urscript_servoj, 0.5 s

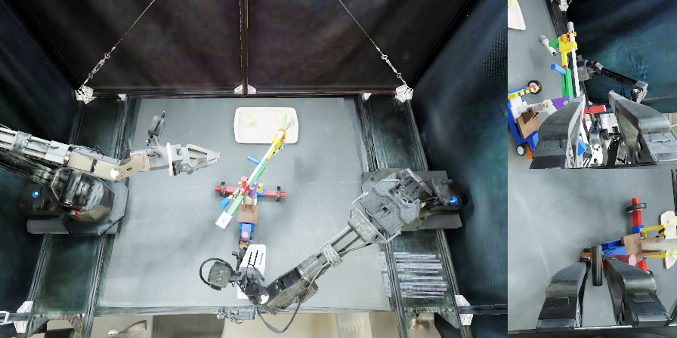R joints 35 38 -15 -46 79 58, -159 13 77, 64 33 -70, 77 -24 59, 11. L joints -7 -26 54 -56 -28 -28, 31 75 274, 26 -95 -18, -18 -23 96, 30. Camera -319 -5 974, 41 -2 -91, -2 -100 2
servoj([0.6081, 0.6712, -0.2590, -0.8057, 1.3729, 1.0140]) # right
rq_move(210) # right
servoj([-0.1222, -0.4478, 0.9417, -0.9732, -0.4901, -0.4859]) # left
rq_move(128) # left

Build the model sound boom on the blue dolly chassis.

servoj([0.5667, 0.5642, -0.0647, -0.8371, 1.2631, 1.0351]) # right
rq_move(255) # right
servoj([-0.2303, -0.4134, 0.9746, -1.0754, -0.7041, -0.2641]) # left
rq_move(127) # left
